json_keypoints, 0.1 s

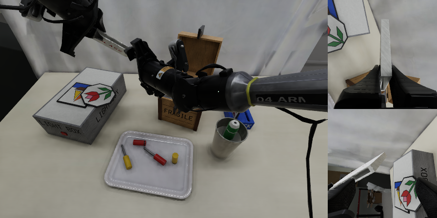R 411 55 251, 77 60 -21, -2 -31 -95, 85. L 421 143 335, 69 -7 -72, 65 -37 66, 12. Camera 20 -22 492, 68 0 -73, 2 -100 1
{"right": {"points": [318.4, -16.7, 276.3, 412.4, 71.2, 300.4, 410.2, 38.4, 200.8]}, "left": {"points": [337.6, 151.2, 421.0, 431.0, 137.3, 345.2, 410.0, 149.1, 324.0]}}

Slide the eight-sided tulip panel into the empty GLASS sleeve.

{"right": {"points": [298.5, 15.0, 250.3, 394.0, 95.9, 289.3, 388.8, 83.5, 184.4]}, "left": {"points": [337.6, 151.2, 421.0, 427.1, 139.5, 341.2, 414.0, 146.8, 328.0]}}
